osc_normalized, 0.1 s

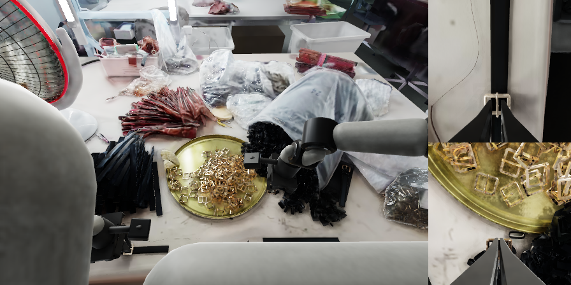R 396 -108 52, 1 20 -98, 98 -19 -2, 1. L 243 281 19, 2 -25 -97, -100 -4 -1, 9. Base. Camera 63 63 590, 69 -1 -72, -1 -100 1

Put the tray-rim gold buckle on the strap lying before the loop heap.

[-0.068, -0.043, 0.007, -0.003, 0.000, 0.028, 1.00, 0.000, 0.005, 0.003, 0.002, -0.003, 0.001, 0.78, 0.000, 0.000, 0.000]
